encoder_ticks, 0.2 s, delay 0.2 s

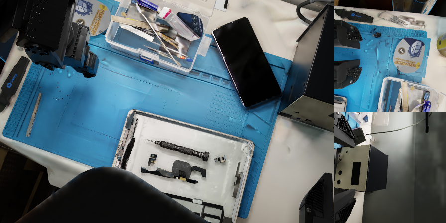R joints 72 -8 -7 -149 -7 -2 4, 268 -226 211, 95 14 -27, 15 -99 2, 82. L joints -92 61 -122 -116 149 18 62, 316 250 57, -2 9 -100, 13 -99 -9, 23. Camera 154 16 838, 17 6 -98, 31 -95 0
2866,1952,1973,348,1967,2025,2097,82,1002,2742,655,728,3748,2253,2757,23

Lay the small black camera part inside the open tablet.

2866,1952,1973,348,1967,2025,2097,82,992,2761,650,768,3741,2296,2738,23
